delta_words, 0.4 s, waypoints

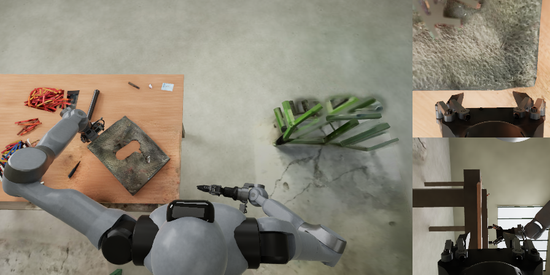R -55 1180 196, -99 0 15, 0 -100 0, 58. L -615 1177 477, -16 97 15, -69 0 -72, 85. Camera 1190, -2 93 37, 100 2 0

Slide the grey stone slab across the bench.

R tipaway 0 close 1 L right 10 near 19 ccw 1 open 1
